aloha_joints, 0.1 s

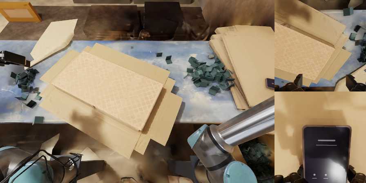R joints 30 -53 78 -115 -90 -127, 471 -924 82, 0 0 -100, -92 39 0, 81. L joints 72 -126 113 -102 -82 -15, 368 431 409, 45 0 -89, 3 100 1, 88. Camera 69 -3 758, 47 0 -88, 0 -100 1
[1.257, -2.205, 1.971, -1.779, -1.438, -0.257, 1.00, 0.522, -0.930, 1.359, -2.000, -1.573, -2.210, 0.92]

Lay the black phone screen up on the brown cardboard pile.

[1.257, -2.205, 1.971, -1.779, -1.438, -0.257, 1.00, 0.523, -0.934, 1.357, -1.994, -1.573, -2.209, 1.00]
